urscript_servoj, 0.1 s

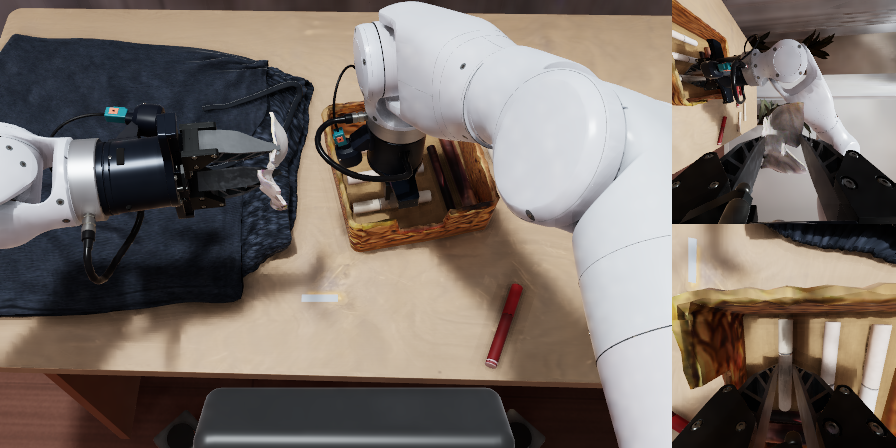R joints -1 -94 -62 -40 64 12 59, 502 -59 27, -7 0 -100, 98 19 -7, 14. L joints 11 -22 17 -98 -143 43 -33, 391 74 271, 14 -99 -8, 1 -8 100, 38. Camera 8 3 851, 48 1 -88, 0 -100 -1
servoj([-0.0130, -1.6419, -1.0787, -0.6935, 1.1142, 0.2070, 1.0238]) # right
rq_move(212) # right
servoj([0.1948, -0.3761, 0.3024, -1.7114, -2.5007, 0.7464, -0.5841]) # left
rq_move(136) # left

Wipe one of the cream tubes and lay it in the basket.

servoj([-0.0202, -1.6398, -1.0821, -0.6880, 1.1120, 0.2057, 1.0189]) # right
rq_move(255) # right
servoj([0.1486, -0.3818, 0.3607, -1.7117, -2.5045, 0.7357, -0.6014]) # left
rq_move(255) # left
